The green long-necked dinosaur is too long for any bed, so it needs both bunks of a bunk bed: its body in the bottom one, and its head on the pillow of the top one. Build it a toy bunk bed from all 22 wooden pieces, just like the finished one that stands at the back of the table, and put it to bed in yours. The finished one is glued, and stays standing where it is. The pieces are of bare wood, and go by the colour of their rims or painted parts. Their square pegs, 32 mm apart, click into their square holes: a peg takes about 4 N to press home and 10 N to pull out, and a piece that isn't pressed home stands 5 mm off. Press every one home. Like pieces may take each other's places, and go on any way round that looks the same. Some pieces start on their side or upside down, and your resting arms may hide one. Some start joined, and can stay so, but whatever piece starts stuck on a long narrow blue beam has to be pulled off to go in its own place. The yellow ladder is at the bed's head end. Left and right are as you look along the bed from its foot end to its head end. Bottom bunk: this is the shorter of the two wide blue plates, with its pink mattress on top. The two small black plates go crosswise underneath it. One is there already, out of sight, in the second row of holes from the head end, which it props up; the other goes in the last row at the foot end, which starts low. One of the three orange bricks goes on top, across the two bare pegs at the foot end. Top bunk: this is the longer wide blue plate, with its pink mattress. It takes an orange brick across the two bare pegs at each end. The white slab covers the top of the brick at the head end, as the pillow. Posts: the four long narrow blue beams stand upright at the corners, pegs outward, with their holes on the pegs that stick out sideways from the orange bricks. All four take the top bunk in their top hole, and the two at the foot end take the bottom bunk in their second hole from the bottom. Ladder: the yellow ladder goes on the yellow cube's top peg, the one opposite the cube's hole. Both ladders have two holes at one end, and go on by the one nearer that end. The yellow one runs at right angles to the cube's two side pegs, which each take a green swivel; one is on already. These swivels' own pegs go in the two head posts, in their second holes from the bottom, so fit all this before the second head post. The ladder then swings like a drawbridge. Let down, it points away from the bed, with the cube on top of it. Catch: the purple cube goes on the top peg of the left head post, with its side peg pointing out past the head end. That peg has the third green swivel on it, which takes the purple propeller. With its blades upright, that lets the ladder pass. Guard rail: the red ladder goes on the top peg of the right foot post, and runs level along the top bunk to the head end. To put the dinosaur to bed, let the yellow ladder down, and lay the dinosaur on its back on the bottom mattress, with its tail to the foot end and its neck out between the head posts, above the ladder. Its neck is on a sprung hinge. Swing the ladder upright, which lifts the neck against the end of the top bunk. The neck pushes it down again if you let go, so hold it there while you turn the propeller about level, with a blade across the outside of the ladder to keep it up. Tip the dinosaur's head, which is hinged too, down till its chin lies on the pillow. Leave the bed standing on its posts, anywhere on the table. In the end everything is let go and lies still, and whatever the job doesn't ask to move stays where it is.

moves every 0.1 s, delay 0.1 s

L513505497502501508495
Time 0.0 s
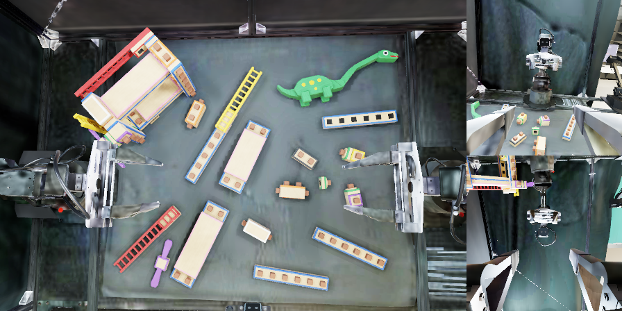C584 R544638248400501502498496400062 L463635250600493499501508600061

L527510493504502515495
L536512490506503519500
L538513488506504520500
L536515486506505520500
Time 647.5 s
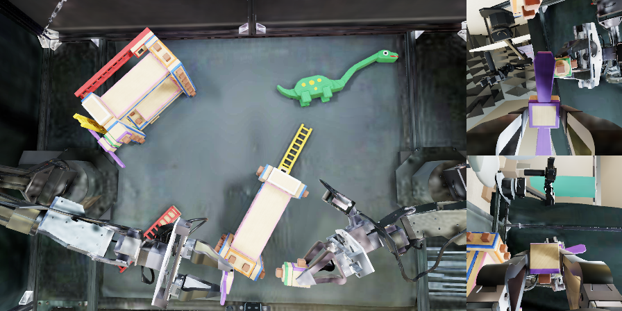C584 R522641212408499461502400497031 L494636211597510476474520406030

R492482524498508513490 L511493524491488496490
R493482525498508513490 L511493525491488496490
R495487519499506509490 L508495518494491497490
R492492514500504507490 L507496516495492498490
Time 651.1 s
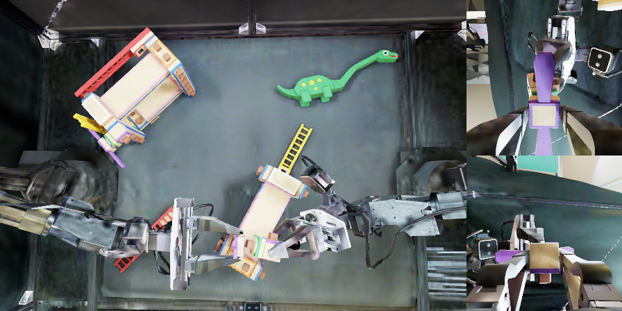C584 R509633223407473474528404498031 L499633225600500498498502400030

hold
hold
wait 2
R498500500499501499490
R496502500
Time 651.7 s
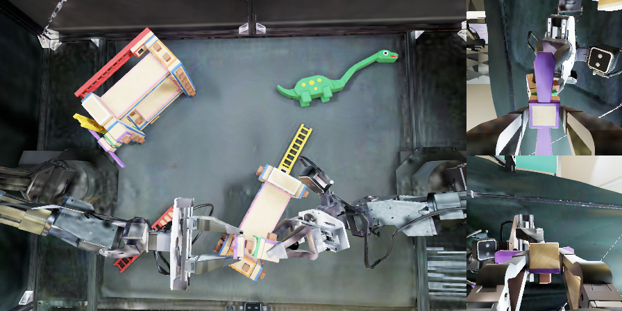C584 R509633223407473474529404498031 L499633225600500498498502400030

R496503499
R496505497499501499490
R497506497
R497508496 L500500502
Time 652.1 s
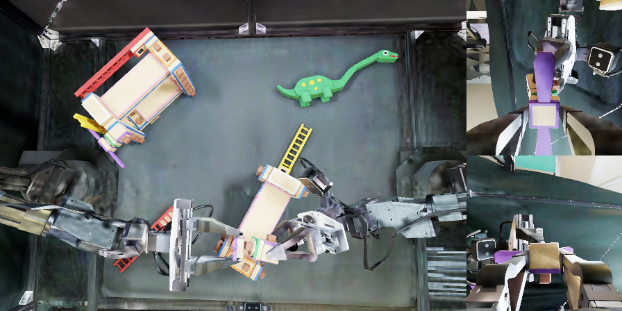C584 R508633222407472475529404498031 L498632224600500498498502400030

R497508496 L500501503
R497509495 L501500503
R497509496 L501500504
R497508497499500497490 L501500504
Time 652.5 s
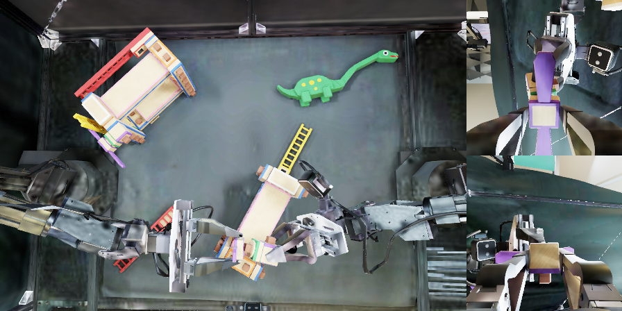C584 R508634221407472475530405498031 L498633224600500497497502400030

R498506499 L501500505
R499505499 L501500504
R498505499 L501500504
R499505499 L501500504
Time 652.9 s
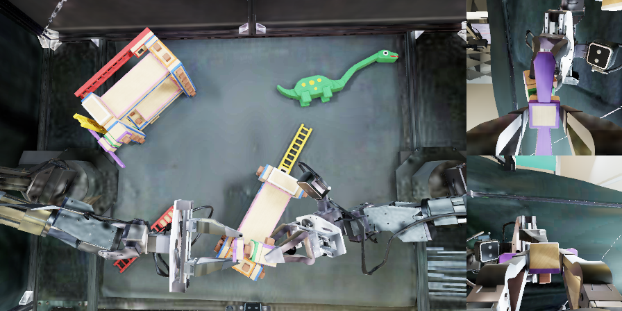C584 R508635221407472476529404499031 L498633224600500497497502400030

R499505499 L501500504
R499505499 L501500504
R498506498 L501500504
R498507497 L501500504
R498508497 L501500504
R498509496500501498490 L501500504
R498507497499498495490 L501500504
R498506498498494492490 L501500504
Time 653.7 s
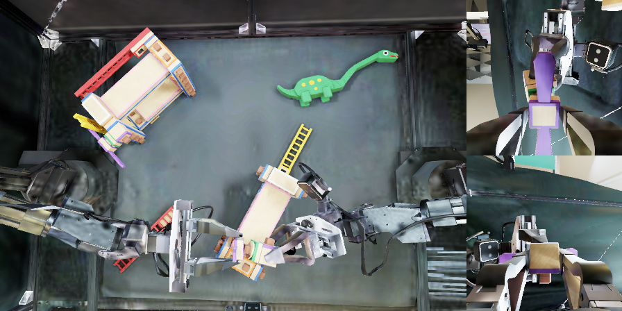C584 R508635220407472477529404499031 L498633223600500497497502400030

R498506499498492490490 L501499505
R498505501499492490490 L501499507
R498505501501493490490 L501499507
R498504501503493490490 L501499507
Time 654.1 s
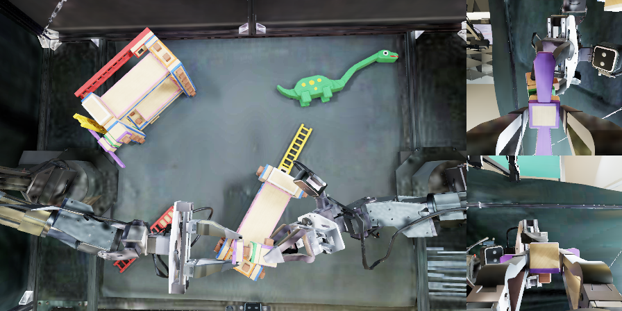C584 R508634220408479468520402504031 L498633223600500496496502400030

R497503501504494491490 L501499507
R497503501505494491490 L502499508
R497502502505495491490 L502499508
R497502502505495491490 L502499509
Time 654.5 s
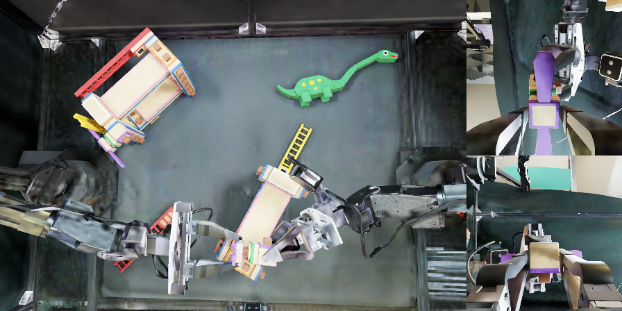C584 R507633221409488461512401502031 L498633222600500496496502400030

R498501503502495492490 L502499509
R498500504498496494490 L502499509
R498501504498498496490 L502499509
R498501502 L502499508
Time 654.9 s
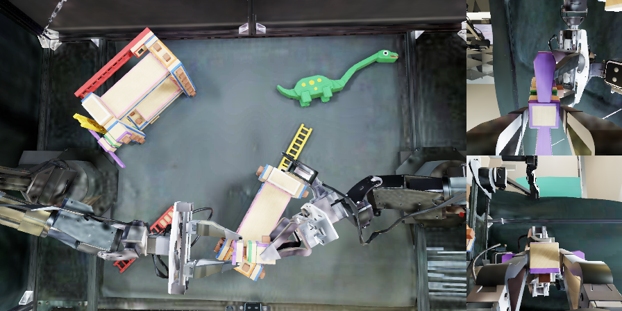C584 R507633221411495455505400502031 L498633223600500496496502400030

R498502501 L501499507
R499502501 L501499507
L501499507
R499502501 L501499507
R499501500 L501499506
R499502501 L501499506
R493499506499502499490 L502500505
R488496512499504499490 L502501503500499500490
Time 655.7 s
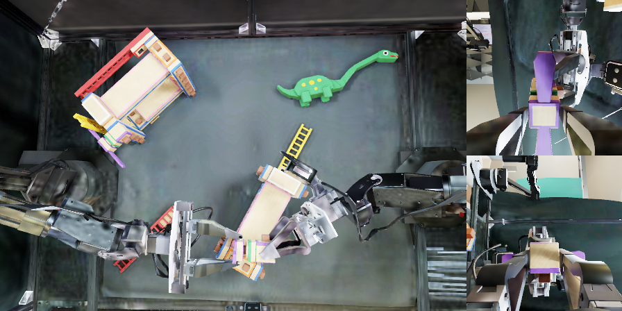C584 R507633222411496455504400502031 L498633223600500497497502400030

R488497513499502499490 L503502504
R489498515 L504503506
R490499516498504497490 L505504507
R490499516498507495490 L505505508500497502490
